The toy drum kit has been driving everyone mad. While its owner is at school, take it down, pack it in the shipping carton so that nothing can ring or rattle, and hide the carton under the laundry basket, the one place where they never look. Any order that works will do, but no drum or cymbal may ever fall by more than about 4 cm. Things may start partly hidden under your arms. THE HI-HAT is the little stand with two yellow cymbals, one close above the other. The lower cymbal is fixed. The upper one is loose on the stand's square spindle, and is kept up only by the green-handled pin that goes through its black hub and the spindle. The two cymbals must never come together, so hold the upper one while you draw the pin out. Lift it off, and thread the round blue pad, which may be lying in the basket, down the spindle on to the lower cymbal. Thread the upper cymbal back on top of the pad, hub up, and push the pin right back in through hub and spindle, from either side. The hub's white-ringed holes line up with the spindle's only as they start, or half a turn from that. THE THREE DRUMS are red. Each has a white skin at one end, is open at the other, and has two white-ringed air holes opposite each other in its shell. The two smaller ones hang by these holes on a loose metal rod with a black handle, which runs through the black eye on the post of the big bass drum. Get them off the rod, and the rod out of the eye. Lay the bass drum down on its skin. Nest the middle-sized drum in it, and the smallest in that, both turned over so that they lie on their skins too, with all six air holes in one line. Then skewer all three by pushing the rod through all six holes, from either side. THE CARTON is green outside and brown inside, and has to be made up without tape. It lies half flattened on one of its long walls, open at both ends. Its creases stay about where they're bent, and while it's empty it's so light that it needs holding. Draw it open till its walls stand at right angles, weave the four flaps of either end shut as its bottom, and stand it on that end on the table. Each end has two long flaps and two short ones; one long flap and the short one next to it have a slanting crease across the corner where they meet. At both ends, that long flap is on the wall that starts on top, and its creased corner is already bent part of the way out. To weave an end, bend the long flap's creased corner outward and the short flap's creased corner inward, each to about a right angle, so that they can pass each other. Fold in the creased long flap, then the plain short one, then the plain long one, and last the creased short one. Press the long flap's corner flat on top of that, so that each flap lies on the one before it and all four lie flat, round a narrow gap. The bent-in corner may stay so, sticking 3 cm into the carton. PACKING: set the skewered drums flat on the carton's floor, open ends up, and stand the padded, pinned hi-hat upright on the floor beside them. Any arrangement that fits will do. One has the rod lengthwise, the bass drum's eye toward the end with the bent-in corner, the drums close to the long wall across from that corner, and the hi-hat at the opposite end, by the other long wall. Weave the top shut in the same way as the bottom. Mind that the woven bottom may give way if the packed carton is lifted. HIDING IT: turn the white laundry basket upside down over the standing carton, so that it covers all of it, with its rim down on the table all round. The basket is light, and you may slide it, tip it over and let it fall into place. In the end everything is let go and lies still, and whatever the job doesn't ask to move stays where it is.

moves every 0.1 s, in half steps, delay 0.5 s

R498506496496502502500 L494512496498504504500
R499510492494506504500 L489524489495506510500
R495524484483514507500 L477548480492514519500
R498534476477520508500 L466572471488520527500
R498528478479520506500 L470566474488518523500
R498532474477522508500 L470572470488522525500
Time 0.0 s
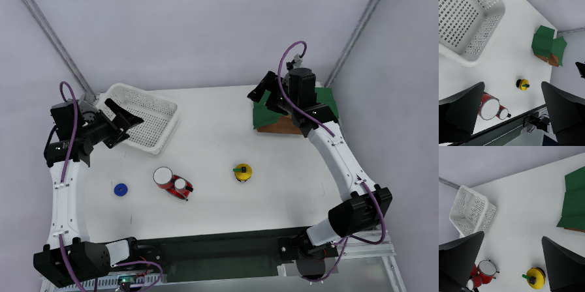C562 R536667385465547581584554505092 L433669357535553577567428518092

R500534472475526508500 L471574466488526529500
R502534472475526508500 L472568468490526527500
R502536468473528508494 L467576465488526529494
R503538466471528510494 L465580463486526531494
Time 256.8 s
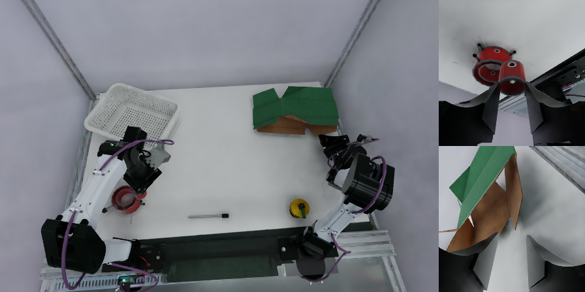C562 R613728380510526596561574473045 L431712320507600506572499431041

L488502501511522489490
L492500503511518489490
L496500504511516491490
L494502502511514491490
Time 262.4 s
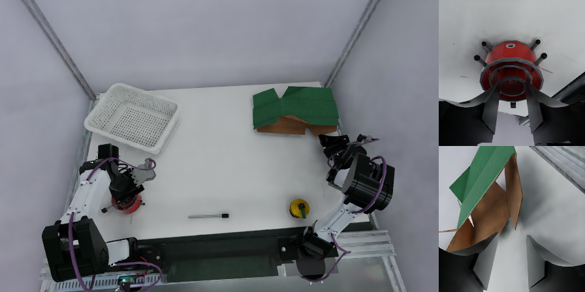C562 R613728380510526596561574473045 L416729318515598509551500414041

L498508498494496504490
L498508496494496504490
L496508496494496504490
L496506496494496504490
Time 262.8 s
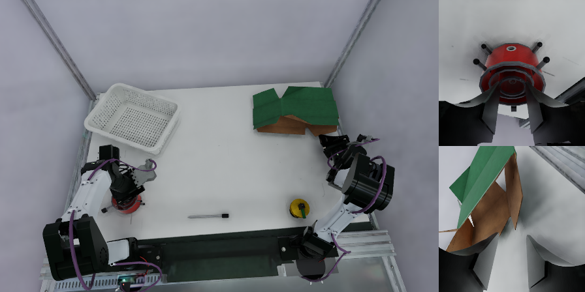C562 R613728380510526596561574473045 L416730318515598510551501414041

L498506496494496504490
L498506498496498504490
L498506496494498504490
L496506496494496504490
L498506496494496504490
L498506496494496504490
L498506496494496504490
L496506496494496504490
L498506496494496504490
L496506498496498504490
L496504498
L496504498
L496504498
L496504498
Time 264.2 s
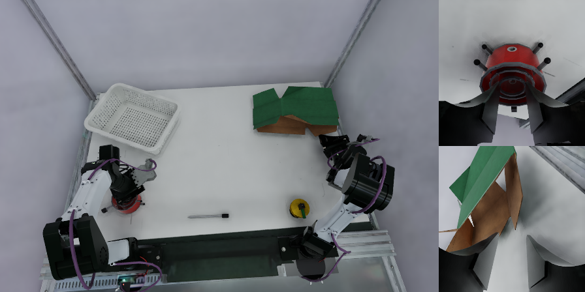C562 R613728380510526596561574473045 L416731318515598509551500414041

L496504498
L498504498
L498504498
hold
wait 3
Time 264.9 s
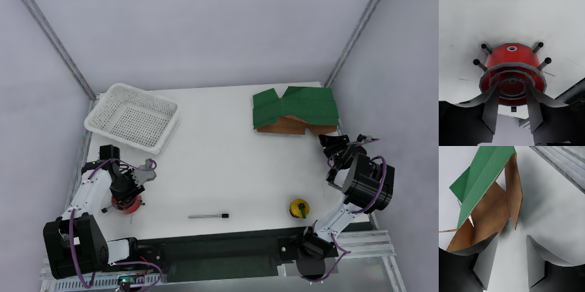C562 R613728380510526596561574473045 L415731318515599509552500414041

L502500500498500500514
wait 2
L504500502500500498496
L506500502
L506500502
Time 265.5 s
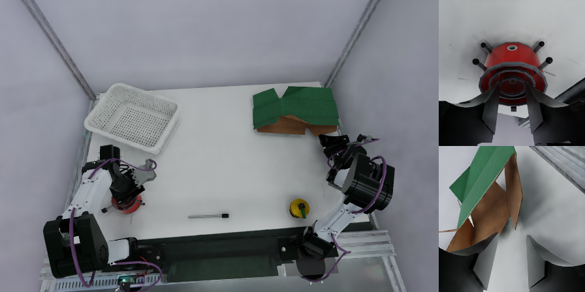C562 R613728380510526596561574473045 L415731318514599508552500415041

L506498502
L504498502
L504498502
L500500500500500500500
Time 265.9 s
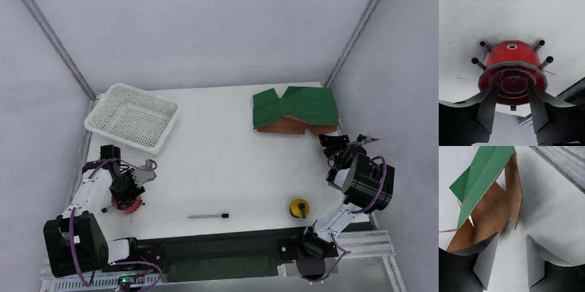C562 R613728380510526596561574473045 L415731317513599507552500415047

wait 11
L502498502
L504496502502500498500
L504496502
L502496502
L502496502
L502496502
L502496502
L502498502
L502496502
L502498502
L502498502
L502496502
L502498502
L502496502
L502496502
hold
L502498502
L502498502
hold
hold
L502498502
L502496502
hold
hold
hold
hold
L500492502504500498500
L500488504506500498500
L499478508512500501500
L499472510514500503500
L499460508514500503500
L500452506512500503500
L518454499506504502500
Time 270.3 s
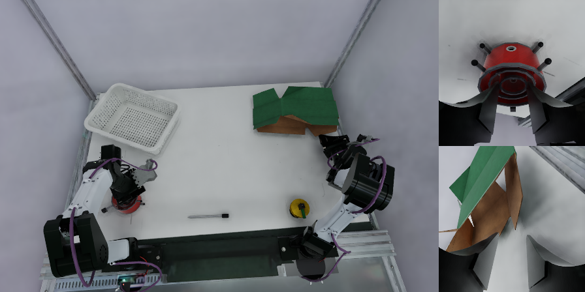C562 R613728380510526596561574473045 L415731318514599508552500415045

L538454497502506504500
L565472491498510506500
L577486484495510508500
L578498480495508510500
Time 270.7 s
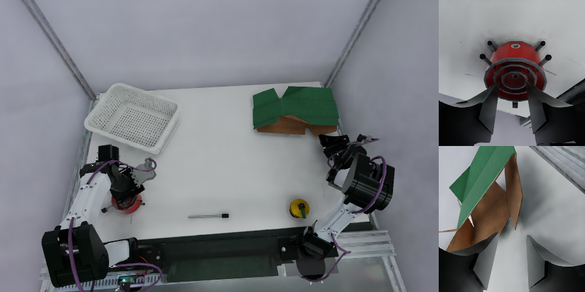C562 R613728380510526596561574473045 L416727319513598515552506415045

L547500486495500510500
L543506483495498512500
L547512484495498514500
L566516481495502516500
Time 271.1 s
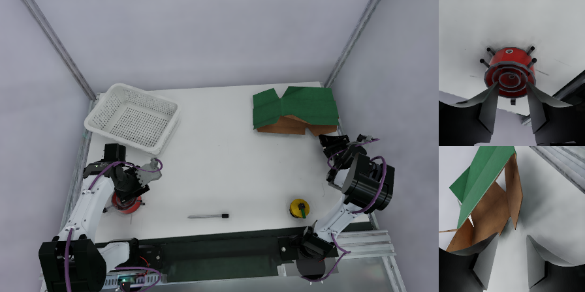C562 R613728380510526596561574473045 L423722318514598516546508412045

L555518484495502514500
L553520490495498514500
L557518494499498512500
L571518495499502512500
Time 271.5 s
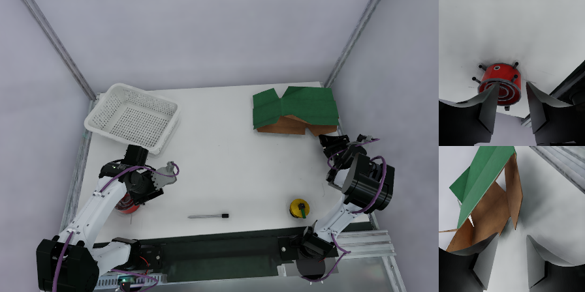C562 R613728380510526596561574473045 L435722316514598514540507409045

L562510503503502510500
L564506509505500508500
L571502513507502509500
L588504509505506508500
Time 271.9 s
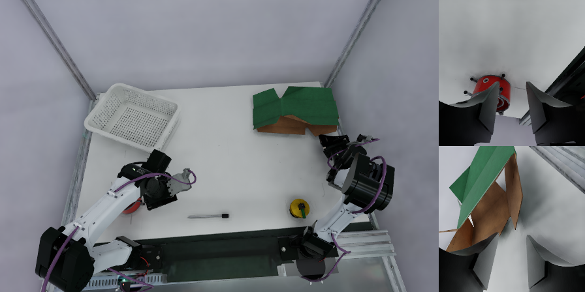C562 R613728380510526596561574473045 L446724312511599509534504406045

L571504509506504506500
L571506509506502506500
L574506508506504506500
L590508505506508506500
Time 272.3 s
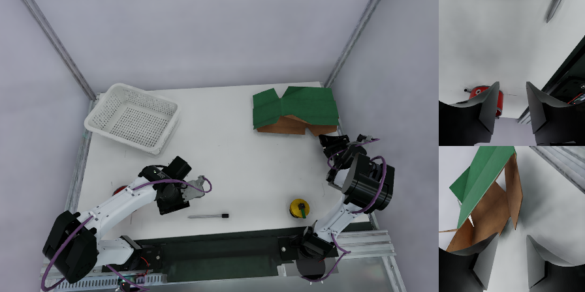C562 R613728380510526596561574473045 L456727308507600504529502404045

L574508504506506506500
L570508503506506506500
L574506504506506506500
L590508501503510508500
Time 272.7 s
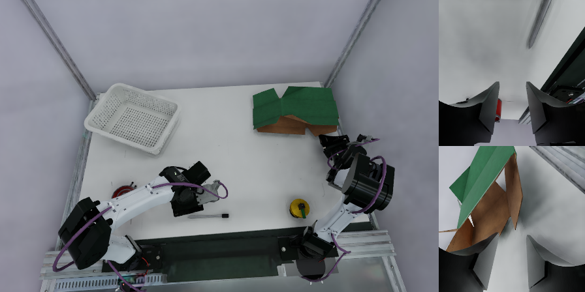C562 R613728380510526596561574473045 L467729306505600502524501403045

L570508499503508508500
L558510496503506510500
L546506498503506510500
L552504500503506510500
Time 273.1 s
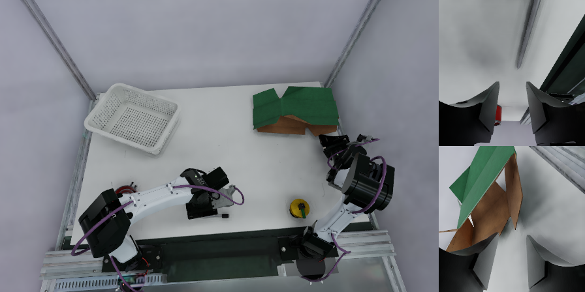C562 R613728380510526596561574473045 L479730304503600500518500402045

L548506500503506508500
L536506499503506510500
L520504502503504508500
L518504503503504508500
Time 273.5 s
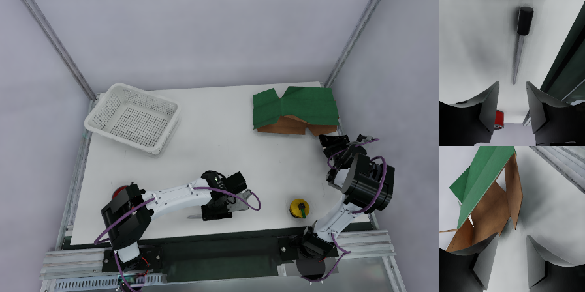C562 R613728380510526596561574473045 L491732303502600500513499401045

L514504503503502508500
L518504503503502508500
L520504502503504508500
L520504500503504508500
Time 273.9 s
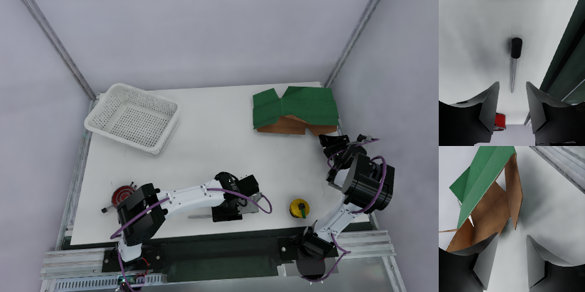C562 R613728380510526596561574473045 L499733302501600499509499400045

L518504501504504506500
L510504503504502506500
L504504504504502506500
L502502504504502506500
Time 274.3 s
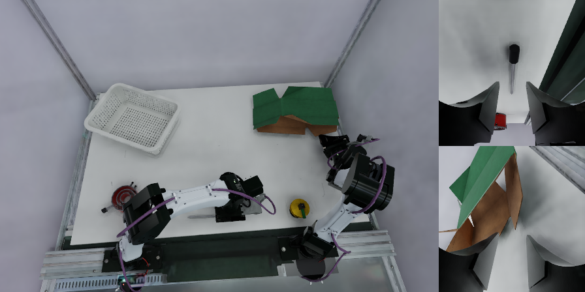C562 R613728380510526596561574473045 L501733302500600498508498400045

L502502504504502506500
L504502504504502506500
L504504504504502506500
L504504504504502504500
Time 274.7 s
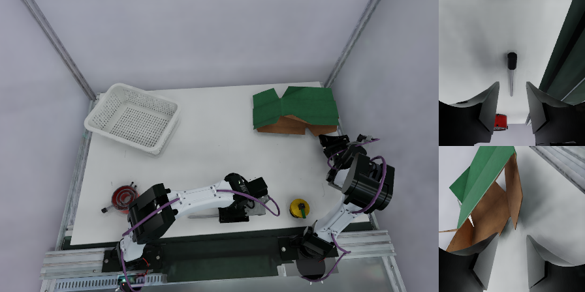C562 R613728380510526596561574473045 L504734301500600498506498400045

L502504504506500504500
L502504504506500504500
L500502504504502506500
L498502504504502506500
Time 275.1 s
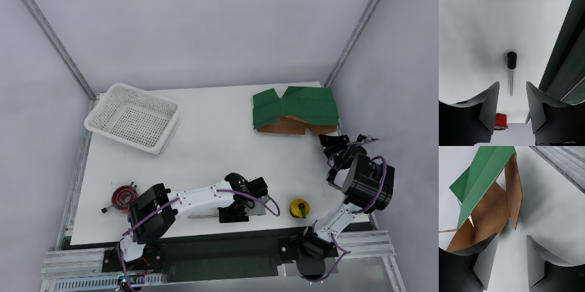C562 R613728380510526596561574473045 L504734301499600498506498400045

L498502506504502506500
L500502506504502506500
L500502506504502504500
L502504506506502504500
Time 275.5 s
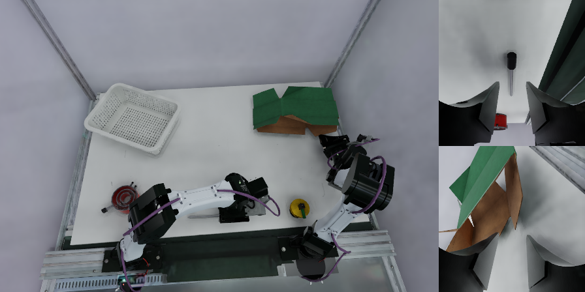C562 R613728380510526596561574473045 L504734301499600498507498400045

L502504506506502504500
L500502506504502506500
L498502506504502506500
L500502506504502506500
L502504506504502504500
L502504506504502504500
L502504506506502504500
L500502506504502506500
L500502506504502506500
L500502506504502506500
L510508505506504504500
L520512506506506504500
L526522504506506504500
L528526504504508506500
L524526506506506504500
L521524508506506502500
L515522509506504502500
L515522509506504500500
L513522509506504500500
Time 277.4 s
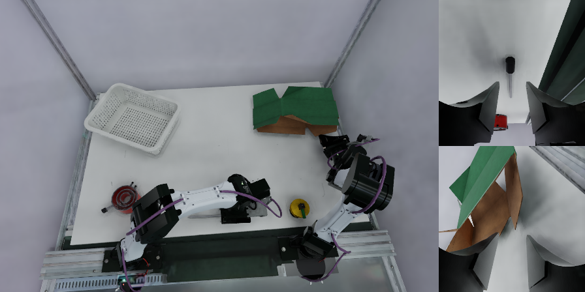C562 R613728380510526596561574473045 L506735301498600498505498400045

L513522509506504500500
L509522509506504502500
L506522506506504504500
L504520506506504504500
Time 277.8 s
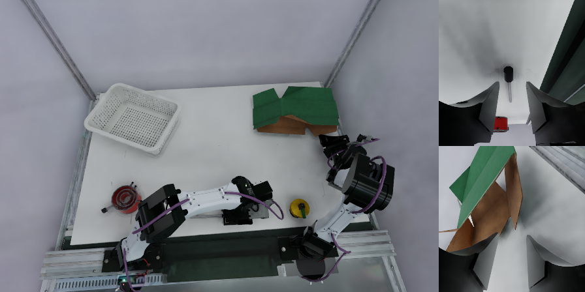C562 R613728380510526596561574473045 L507738300497600497504497400045

L502516506506504504500
L502512506506504504500
L500512506506504504500
L500512504506504504500
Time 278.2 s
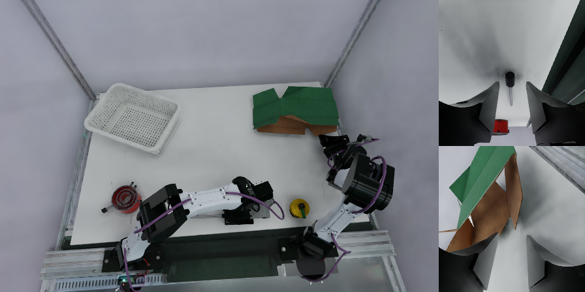C562 R613728380510526596561574473045 L508739301498600498504498400045

L500512504506504504500
L500512504506504504500
L500512506506504504500
L500512506506504504500
